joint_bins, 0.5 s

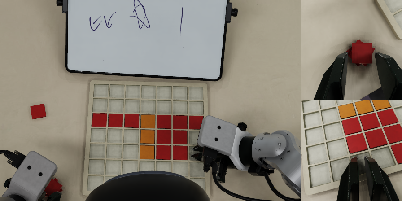R joints -25 -66 37 -13 33 24 39, 253 -102 14, 22 68 -70, 95 -30 1, 8. L joints 3 52 -1 -45 -57 71 5, 197 157 19, 48 -30 -83, -54 -84 0, 34. Camera -4 7 864, 39 -3 -92, -4 -100 2

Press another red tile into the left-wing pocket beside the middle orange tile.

128 128 128 128 128 128 128 25 126 125 129 128 124 133 131 40
